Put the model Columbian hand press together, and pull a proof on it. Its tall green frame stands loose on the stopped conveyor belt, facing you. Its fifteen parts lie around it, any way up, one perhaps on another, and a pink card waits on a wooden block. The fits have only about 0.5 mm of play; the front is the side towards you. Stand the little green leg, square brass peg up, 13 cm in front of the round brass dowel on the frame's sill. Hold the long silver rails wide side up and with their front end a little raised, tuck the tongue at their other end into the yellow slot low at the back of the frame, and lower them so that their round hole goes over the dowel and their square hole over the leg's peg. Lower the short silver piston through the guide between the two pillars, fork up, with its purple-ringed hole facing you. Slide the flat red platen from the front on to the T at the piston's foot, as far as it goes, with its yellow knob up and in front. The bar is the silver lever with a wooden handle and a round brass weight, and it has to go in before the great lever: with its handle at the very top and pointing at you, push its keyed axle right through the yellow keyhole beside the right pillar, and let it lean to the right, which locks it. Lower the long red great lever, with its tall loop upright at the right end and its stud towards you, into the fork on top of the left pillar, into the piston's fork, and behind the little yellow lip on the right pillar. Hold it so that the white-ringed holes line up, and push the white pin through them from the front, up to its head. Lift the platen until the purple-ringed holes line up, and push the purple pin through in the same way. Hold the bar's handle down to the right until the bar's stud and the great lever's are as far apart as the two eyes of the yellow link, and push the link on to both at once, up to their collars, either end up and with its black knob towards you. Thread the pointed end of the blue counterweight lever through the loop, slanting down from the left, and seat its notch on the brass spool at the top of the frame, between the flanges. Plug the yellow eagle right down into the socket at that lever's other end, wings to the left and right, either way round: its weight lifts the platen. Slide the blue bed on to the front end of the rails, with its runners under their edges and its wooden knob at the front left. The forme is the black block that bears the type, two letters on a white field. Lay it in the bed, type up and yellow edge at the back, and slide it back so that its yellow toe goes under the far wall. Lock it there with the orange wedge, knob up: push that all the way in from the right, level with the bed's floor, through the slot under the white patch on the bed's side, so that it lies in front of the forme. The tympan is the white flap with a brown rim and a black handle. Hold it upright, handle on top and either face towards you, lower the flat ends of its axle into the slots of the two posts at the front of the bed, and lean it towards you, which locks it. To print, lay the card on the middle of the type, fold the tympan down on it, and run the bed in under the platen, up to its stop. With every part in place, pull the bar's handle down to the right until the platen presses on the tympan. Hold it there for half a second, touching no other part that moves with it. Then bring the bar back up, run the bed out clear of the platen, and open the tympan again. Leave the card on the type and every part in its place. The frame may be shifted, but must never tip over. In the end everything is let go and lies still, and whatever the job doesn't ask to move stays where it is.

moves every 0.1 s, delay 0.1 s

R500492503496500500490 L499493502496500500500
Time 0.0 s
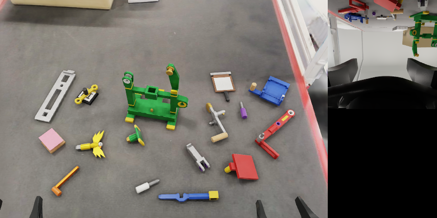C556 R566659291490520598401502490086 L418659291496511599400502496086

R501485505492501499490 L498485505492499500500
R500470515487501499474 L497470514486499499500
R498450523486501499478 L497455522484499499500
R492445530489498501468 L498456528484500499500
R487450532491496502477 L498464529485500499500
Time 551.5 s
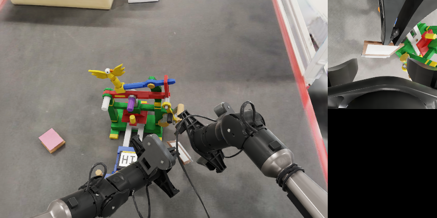C556 R518660326460588525437454562085 L508659321564546561439481577011

R533492507512492492500 L491483504485492500490
R536492506513491490500 L484481506485489502490
R530495505511493491500 L484484506488490502490
R532494505511493490500 L478483508489487502490
R535493504512492489500 L473482509489485503490
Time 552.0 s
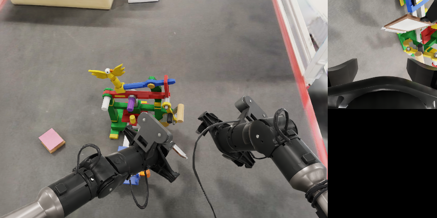C556 R532655326466588534425453546085 L504652324556558559430495571011

R529495504510494491500 L477485508491487503490
R532495503511493489500 L472484508493485503490
R536495502511492487500 L468484507493483504490
R529497502509494489500 L473488505494486503490
R530497501509494487500 L474491498492485504490
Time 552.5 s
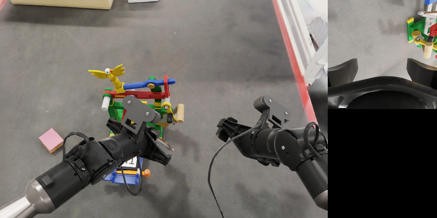C556 R545651325474586544414459531085 L494645328542566562417500556011

R534496500510493485500 L474495491490484505490
R527498502508494488500 L479498490492487504490
R529497500508494487500 L478503483490487505490
R533496497509493485500 L477508477487485506490
R526498499507495488500 L481508481489488506490
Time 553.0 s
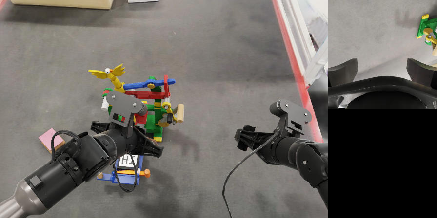C556 R558648321485584553405472517085 L485644325527575561407503537011

R524498498506495488500 L480506481490488505490
R523498497506496488500 L481505482491489505490
R523498496506496488500 L480505481491488506490
R518500500504497490500 L483505485493491506490
R514501501503497492500 L484505487494491506490
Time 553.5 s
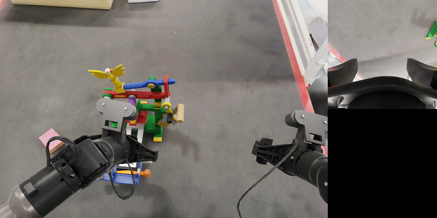C556 R567645316493581558401486509085 L481645319518581556403506522011

R513502501502498493500 L484505489495492506490
R512502501502498493500 L484506490495492507490
R510502502501498494500 L484505491495493507490
R510503503501499494500 L485505492495493507490
R510504503501499495500 L485505492495493507490
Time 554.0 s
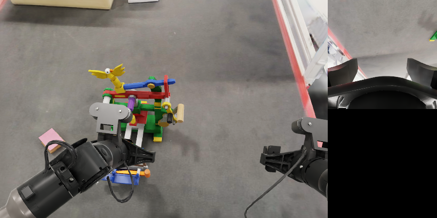C556 R570643313497579561400493504085 L478645316513583554401506514011

R509504503500499495500 L485506491495493507490
R508504504500499495500 L485506492495494507490
R506504506500500497500 L486506493496496507490
R505506507 L488505495497497507490
R503506508 L489505495497498507490
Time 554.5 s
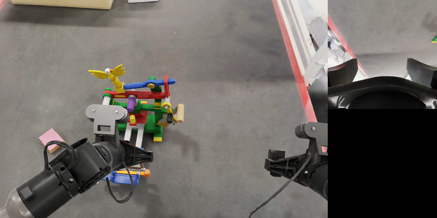C556 R572643311500578562400497503085 L477645315510585552401506509011

R503506508 L489505495497498507490
R502506508 L489505495497498507490
R502506508 L490504496498498506490
R502505508 L493503498498499505490
R501505507 L496503499499499503490
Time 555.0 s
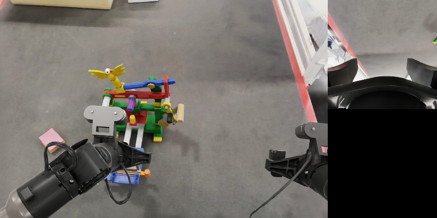C556 R573643312501578562400498503085 L475646314506586551400502508011

R501503505 L498503499
R500501502 L500503500
L500503500
L499503500
hold
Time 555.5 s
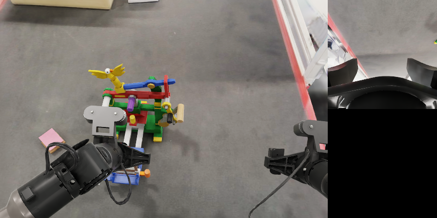C556 R573644313501579562400499503085 L474646314504586551400501507011

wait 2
L500506500
L500509500
L501510500
L502509500
L503508501
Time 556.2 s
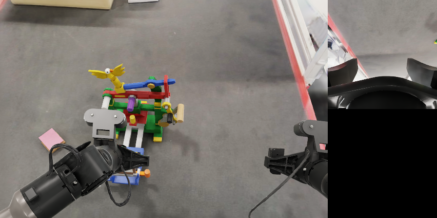C556 R573644313501579562400498504085 L473649313502587550400499506011

L503508501
L503506501
L503503501502501499490
L503501500
L503500500
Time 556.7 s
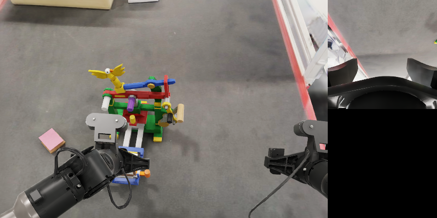C556 R573644313501579562400498504085 L473652313502586550400499506011

L503499500
L502499500
L502499500
L502498500
L501498500
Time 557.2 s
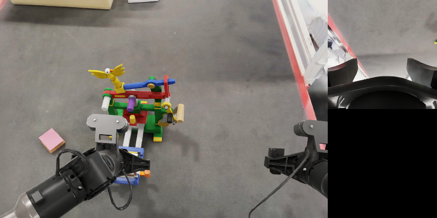C556 R573644313501579562400498504085 L474652313503586551400499507011

L501498500
hold
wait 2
L501500501501500500509
L501501501
L501503502
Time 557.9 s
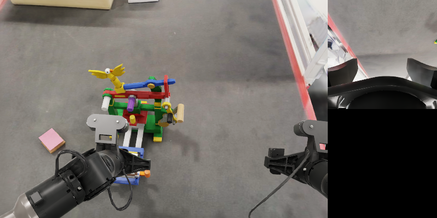C556 R573644313501579562400498504085 L474652313503586552400500507011

L499504502501500501500
L498505503
L498505503500499501500
L498505503
L498506503
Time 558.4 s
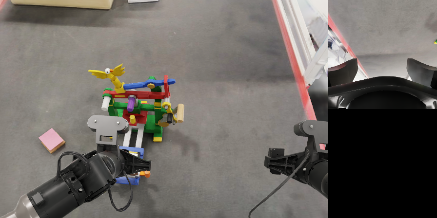C556 R573644313501579562400498504085 L474653314504585552400500507012

L499508502
L500509502
L500509501
L500508499499500500500
L500507499
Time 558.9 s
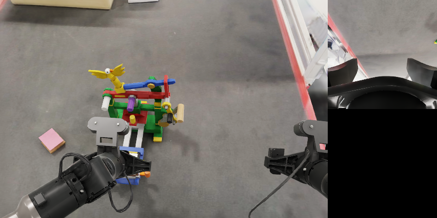C556 R573644313501579562400498504085 L474655314504585552400500507012

L500505500
L500504500
L500503500
L499503500
L499503500
L499503500
L500502500
L500502500
L500502500
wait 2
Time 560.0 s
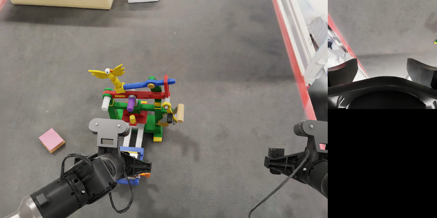C556 R573644313501579562400498504085 L474656314504585552400500507012

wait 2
L499499496504500500500
L498498493507499500500
L496499489513499500500
L494499486517499501500
L495500486518499501500
L495499489516499501500
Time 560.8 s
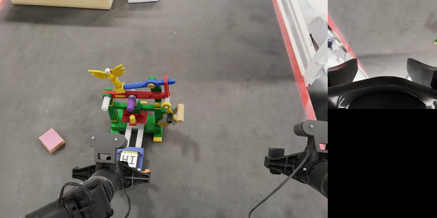C556 R573644313501579562400498504085 L474656310504578563400500507012

L495499492513499500500
L496499494511499500500
L497500495510499501500
L499500496510499501500
L498500496510499501500
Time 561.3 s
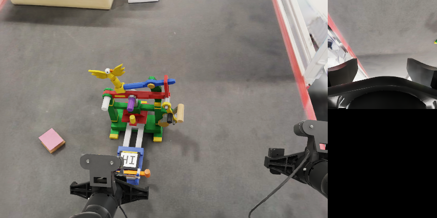C556 R573644313501579562400498504085 L474657305506567574400502506012

L497500498508499501500
L497499500506499502500
L497498501504499502500
L497498502503499503500
L497498502503499503500
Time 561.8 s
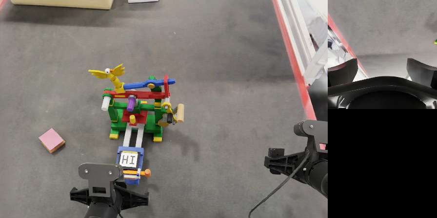C556 R573644313501579562400498504085 L474658304507563578400503507012

L497498502503499503500
L498498502502500502500
L498498503
L498498503
L498499502
